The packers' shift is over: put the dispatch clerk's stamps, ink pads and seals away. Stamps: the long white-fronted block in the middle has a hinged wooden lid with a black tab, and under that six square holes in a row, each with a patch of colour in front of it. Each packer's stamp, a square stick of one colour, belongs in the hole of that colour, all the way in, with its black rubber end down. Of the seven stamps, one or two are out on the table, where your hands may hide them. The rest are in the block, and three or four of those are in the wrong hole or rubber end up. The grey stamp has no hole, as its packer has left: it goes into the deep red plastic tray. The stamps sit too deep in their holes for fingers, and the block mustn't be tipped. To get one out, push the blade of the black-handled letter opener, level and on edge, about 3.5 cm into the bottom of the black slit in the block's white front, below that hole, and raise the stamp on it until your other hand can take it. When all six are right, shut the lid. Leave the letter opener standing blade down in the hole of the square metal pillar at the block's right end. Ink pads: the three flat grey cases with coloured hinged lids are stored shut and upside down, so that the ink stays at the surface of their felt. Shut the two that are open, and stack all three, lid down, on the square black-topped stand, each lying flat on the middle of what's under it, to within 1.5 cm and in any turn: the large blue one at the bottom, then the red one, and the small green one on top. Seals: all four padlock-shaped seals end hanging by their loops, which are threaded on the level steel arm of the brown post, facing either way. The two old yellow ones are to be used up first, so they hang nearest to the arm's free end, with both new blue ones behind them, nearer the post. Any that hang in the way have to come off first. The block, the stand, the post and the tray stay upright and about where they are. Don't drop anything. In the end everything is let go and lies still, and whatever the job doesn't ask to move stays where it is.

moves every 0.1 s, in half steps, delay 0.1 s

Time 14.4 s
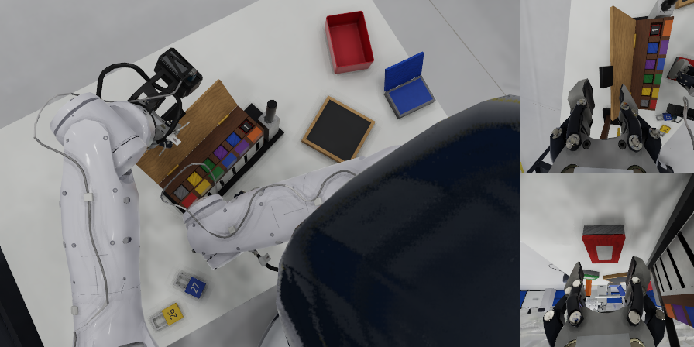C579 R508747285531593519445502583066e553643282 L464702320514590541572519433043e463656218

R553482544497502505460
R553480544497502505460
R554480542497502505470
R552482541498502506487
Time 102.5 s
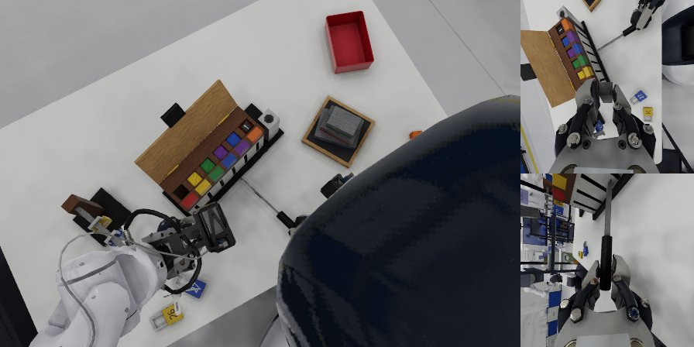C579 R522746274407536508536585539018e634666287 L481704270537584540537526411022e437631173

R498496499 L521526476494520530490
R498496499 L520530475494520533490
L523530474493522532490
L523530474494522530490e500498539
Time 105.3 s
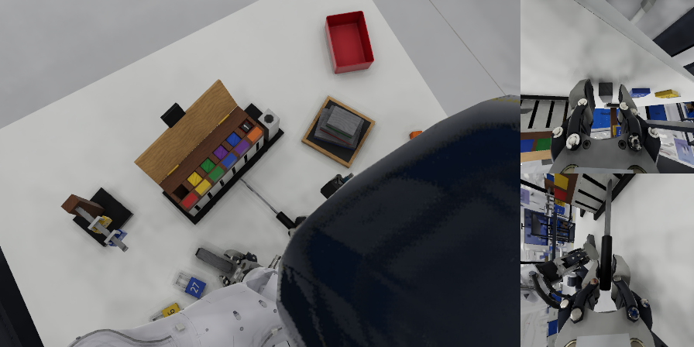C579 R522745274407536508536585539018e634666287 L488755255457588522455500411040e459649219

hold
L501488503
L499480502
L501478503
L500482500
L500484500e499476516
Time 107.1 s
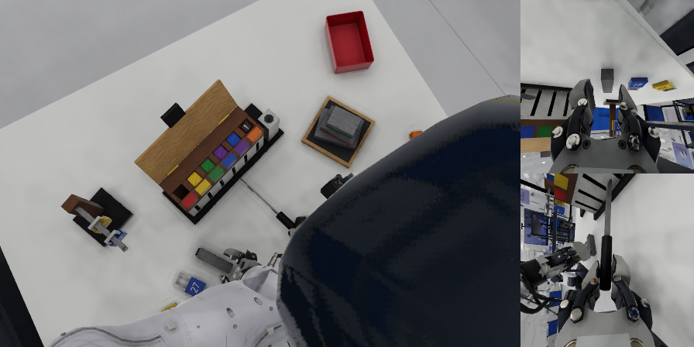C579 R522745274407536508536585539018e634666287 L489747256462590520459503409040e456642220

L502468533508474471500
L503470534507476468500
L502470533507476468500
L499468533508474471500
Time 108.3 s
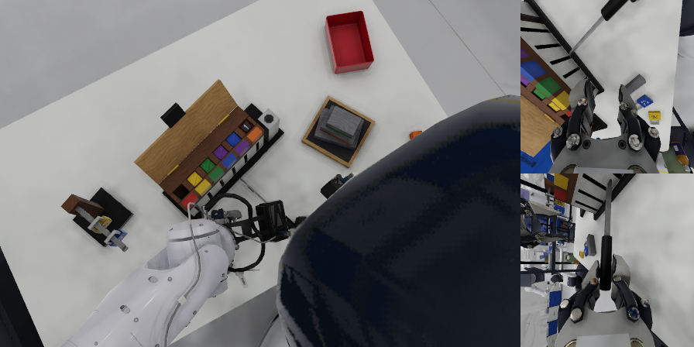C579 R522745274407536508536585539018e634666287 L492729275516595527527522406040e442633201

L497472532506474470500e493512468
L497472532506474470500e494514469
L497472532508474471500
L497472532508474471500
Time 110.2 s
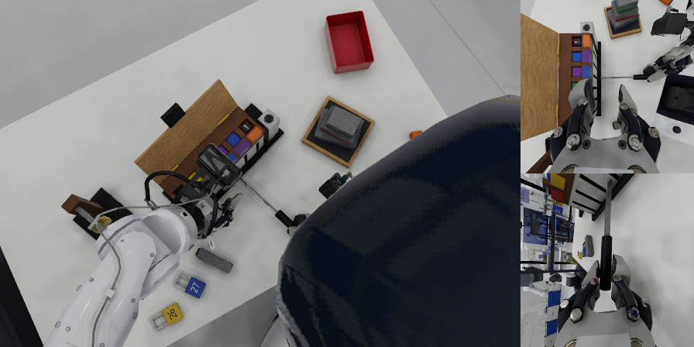C579 R521747275407535508535584540018e633666286 L493713291546571553574501433040e440637190

R493506507
R493502507
R493500507
R493500507
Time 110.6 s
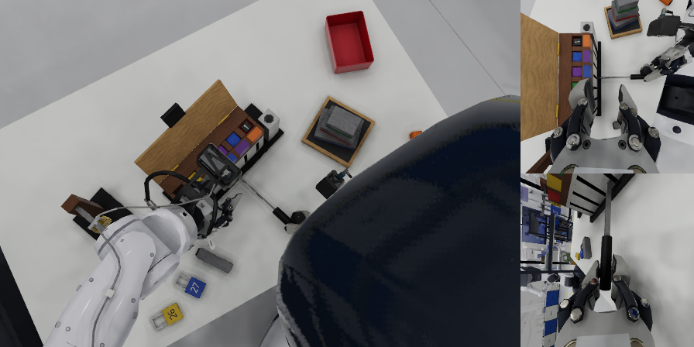C579 R520749277407535507535584541018e631667286 L493713291546571553574501433040e440637190

R491500506
R493502507
R491502506
R490500508
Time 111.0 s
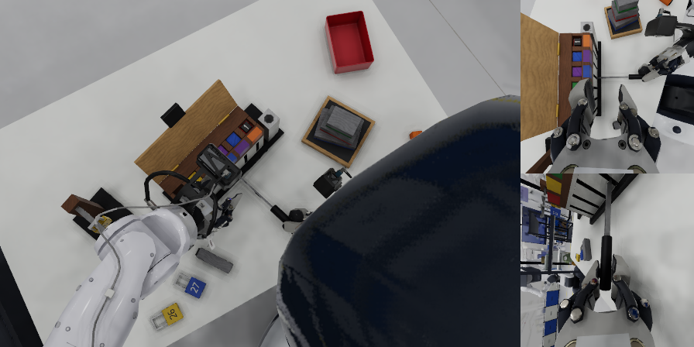C579 R519749278407535507535584541018e630667287 L493713291546571553574501433040e440637190

R491500506
R497500505
hold
hold
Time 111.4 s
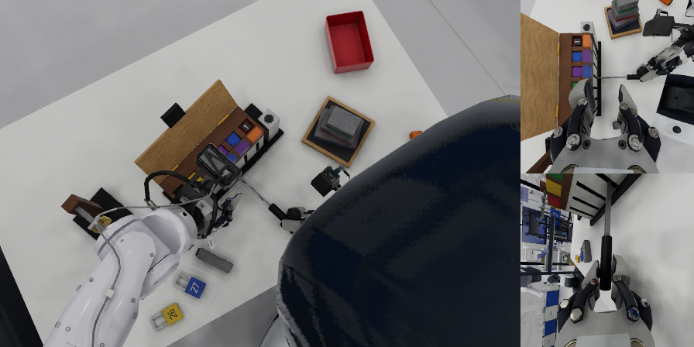C579 R518749278407535507535584541018e629668287 L493713291546571553574501433040e440638191

R488500511502500501490 L493502524507500493500
R478500519 L488502550516500487500
R471500524 L484504559517500485500
R470500526 L485504560516500484500
R480474518512500511490 L481508562517498485500
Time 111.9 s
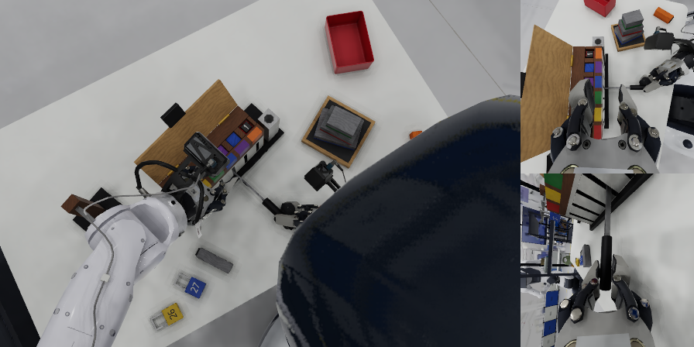C579 R513749282407535508535584542018e627668287 L490713303554559561574501433040e443642195

R492448509523500523490 L482510561517500485500
R499468497511500515490 L490530539512500489500
R503498495 L494548523506498495500e531538526
L501536506499500497460
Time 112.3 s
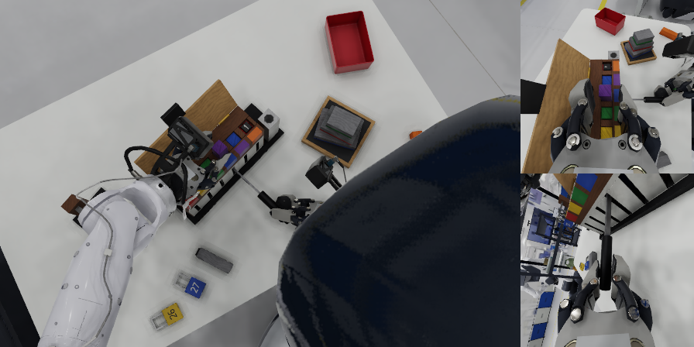C579 R512743284404525511527583550018e627668287 L487716311558548566575502433040e447646202

L502510504498500499460
L502496504502500501471
L503498502502500501479
L503498502500502500479
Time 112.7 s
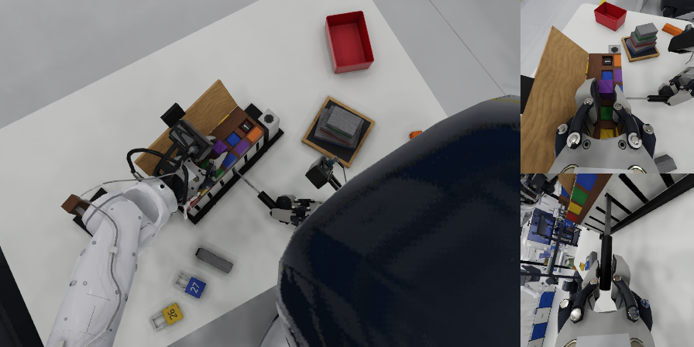C579 R512743284404525511527583549018e627668287 L487720311558548566575501434022e449649203

L503496502501502498479
L503470502
L503446502
R514500487 L502432504
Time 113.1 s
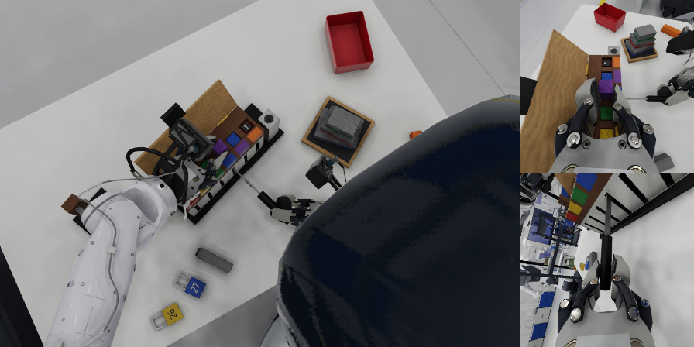C579 R512743284404525511527583549018e627668287 L487717311558548566575501433022e448648202

R526502477499500497490 L502442501
R530504474 L500452500
R520502482 L500468500
R517502485 L500486500
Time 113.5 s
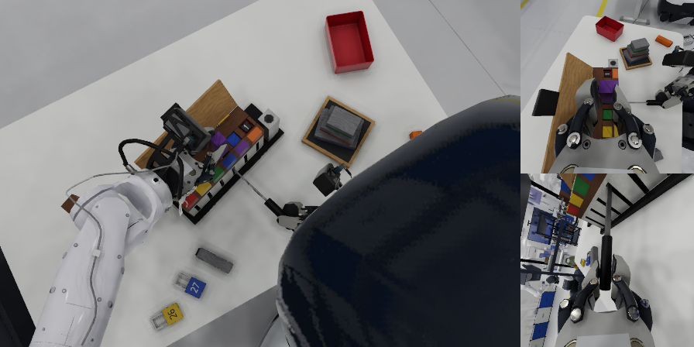C579 R516743280404526510527583549018e630668286 L487706312558548566574501433023e445644199

R516502487499500497490e518500488
R516504487e518500488
R515502489
R514504490
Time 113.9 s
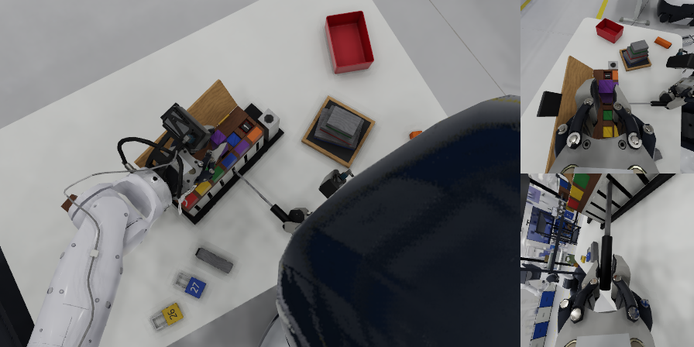C579 R519743277404526510528583548018e633667285 L488705312558548566574501433023e445643199

R513504492498500499490
R513502492
R509500494
R505502496
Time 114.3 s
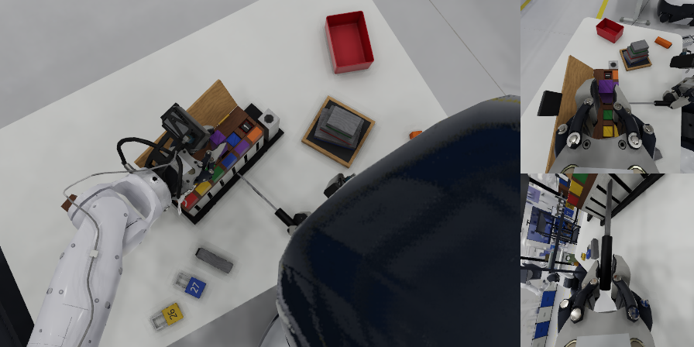C579 R521743275404527510528583548018e634667284 L487705312558548566574501433023e445643199

hold
hold
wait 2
R513504514496500495490 L506490480
R525508524492500490490 L513478463
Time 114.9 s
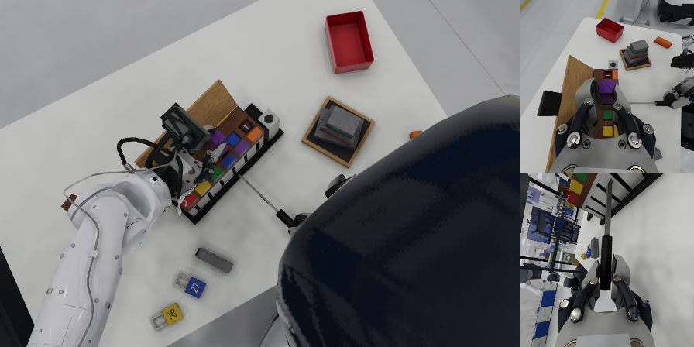C579 R522743275404528509529583547018e635667285 L488704311558548566574501433023e444643198

R531506536492500490490 L519480448
R530504538492500490490 L525488439503500499490
R516500526497500493490 L525498435
R504496512 L525504432502500497490
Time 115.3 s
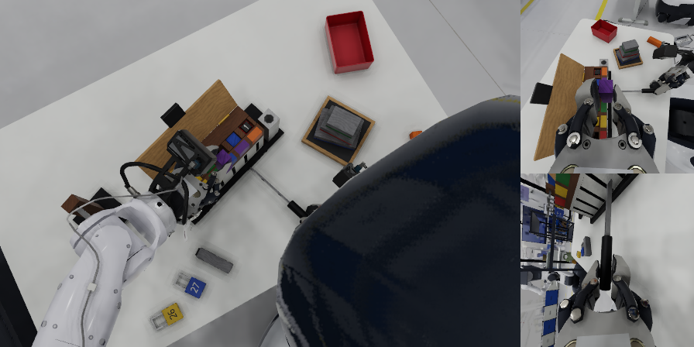C579 R528745280407535508535584542018e638663287 L491701300558547567575502433023e441641188

L519518438
L513536439
L510544444499500497490e507516461
L506548449502500497490e509520465
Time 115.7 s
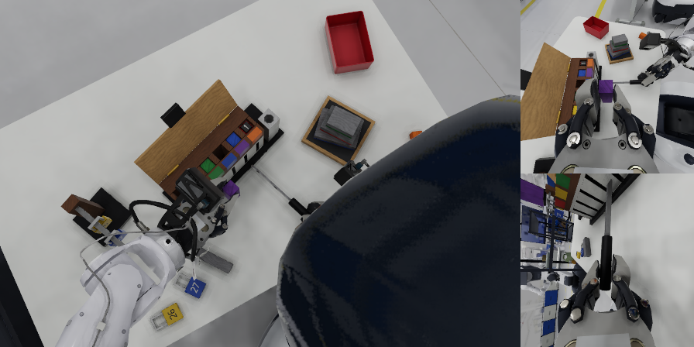C579 R528745281407536508535583542018e639662288 L494706288559545567574502433023e440641179

L500554461
L492562473
L485570483501498498490
L486570488
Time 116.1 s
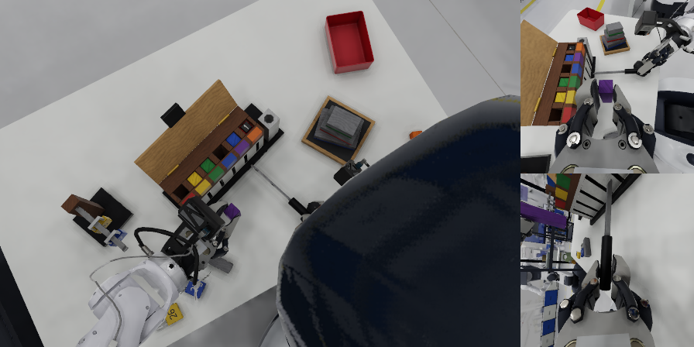C579 R528745281407536508535583543018e639662288 L494718280560542568574503433023e442646175

L484574491
L485572494
L491572496
L493570495
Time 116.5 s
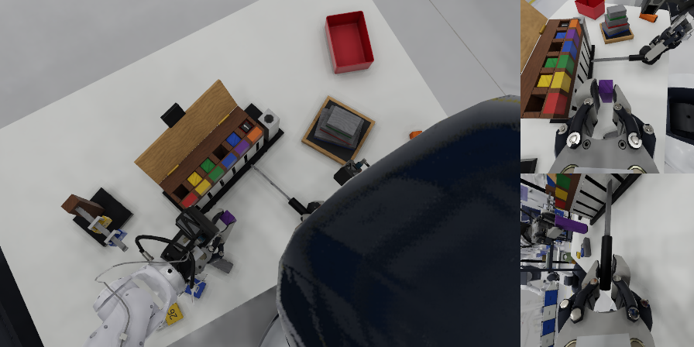C579 R528745281407536508535583543018e639662288 L491730279559542569575503434023e445651178

L497548498e521532512
L498526499e515520503
L498506506501498498523
L499500504501500498523
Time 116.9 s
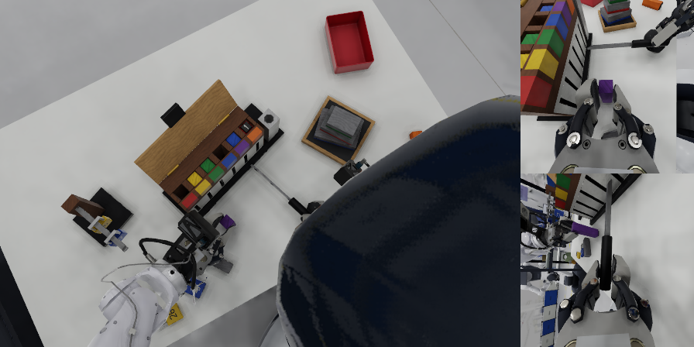C579 R528745281407536508535583543018e639662288 L490738278559543568575502433023e448655181

L501500503501500498519
L501500503500500500508
hold
hold
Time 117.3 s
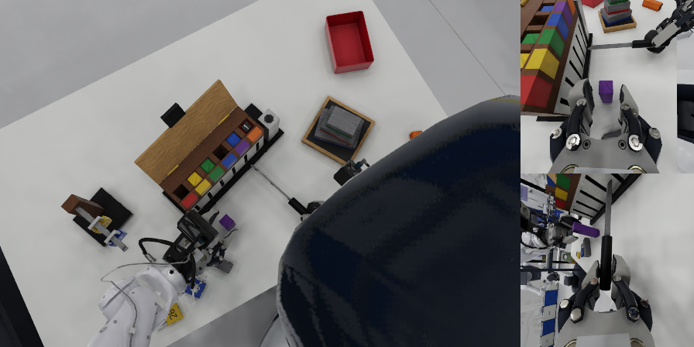C579 R528745281407536508535583543018e639662288 L490738278560543568575502433044e448656181

hold
hold
L500472500
L500446500
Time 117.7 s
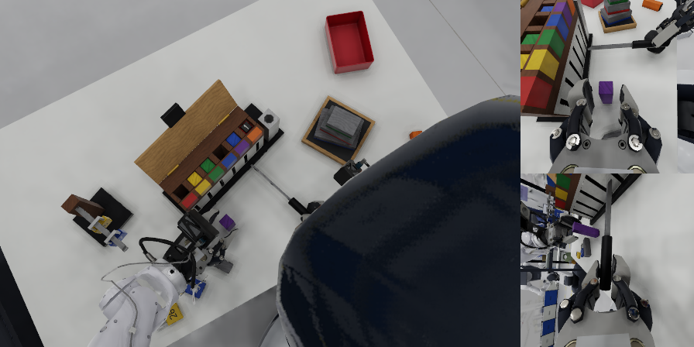C579 R528745281407536508535583543018e639662288 L491738279560543568574502433044e448655181

L501430513498500503500
L507430522494500508500
L510434524495500507500
L513440531492500509500
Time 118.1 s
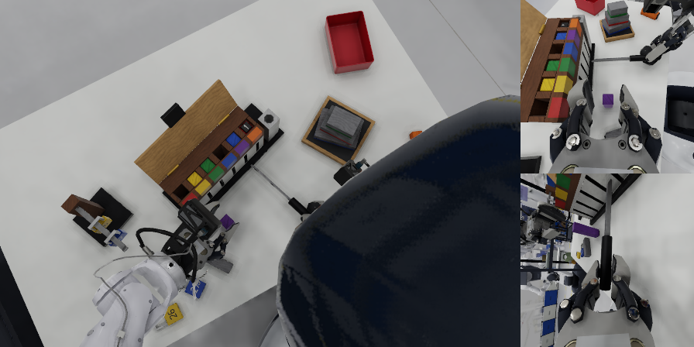C579 R528745281407536508535583543018e639662288 L492725281558547566575502433044e444649178

L516446537486500513500
L515454535492500509500
L516468533492502509500
L514478532488500511500
